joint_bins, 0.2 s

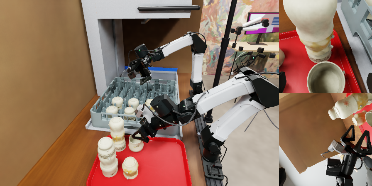R joints 12 96 71 -6 -65 87, 373 -2 281, 13 97 -21, -47 -13 -87, 93. L joints 5 61 26 -1 10 9, 322 238 131, 80 -13 -58, -17 -99 -1, 94. Camera 207 764 624, 17 -85 -49, -98 -19 -2

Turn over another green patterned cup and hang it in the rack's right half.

128 128 129 126 129 127 255 127 127 129 127 127 127 254
